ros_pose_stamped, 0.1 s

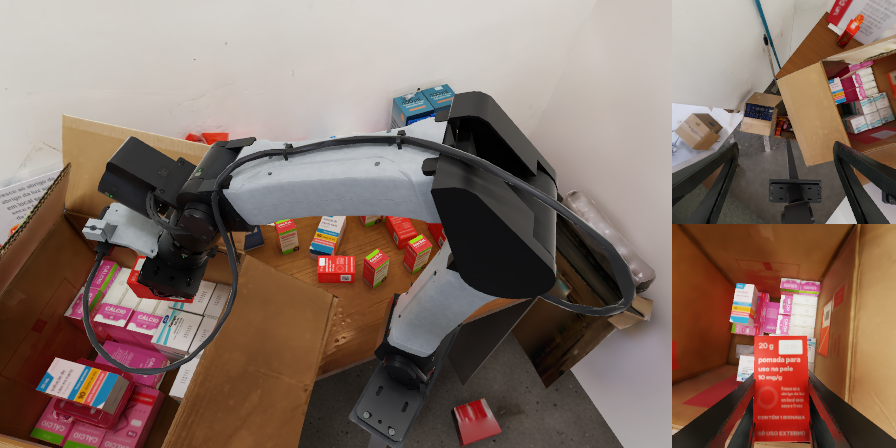R 328 -120 320, 46 25 -85, 45 -89 -2, 42. L 268 277 491, 45 1 -89, 3 -100 0, 98. Camera -21 -11 831, 32 -49 -81, -84 -54 -1
right_pose: {position: {x: 0.3279, y: -0.1199, z: 0.3195}, orientation: {x: -0.935, y: -0.222, z: -0.266, w: 0.072}}
right_gripper: {position: 0.0419}
left_pose: {position: {x: 0.2677, y: 0.2774, z: 0.4914}, orientation: {x: -0.973, y: -0.013, z: -0.230, w: 0.003}}
left_gripper: {position: 0.0981}

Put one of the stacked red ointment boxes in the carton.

right_pose: {position: {x: 0.3561, y: -0.1086, z: 0.2586}, orientation: {x: -0.948, y: -0.174, z: -0.262, w: 0.048}}
right_gripper: {position: 0.0373}
left_pose: {position: {x: 0.2680, y: 0.2774, z: 0.4916}, orientation: {x: -0.973, y: -0.013, z: -0.231, w: 0.003}}
left_gripper: {position: 0.0982}
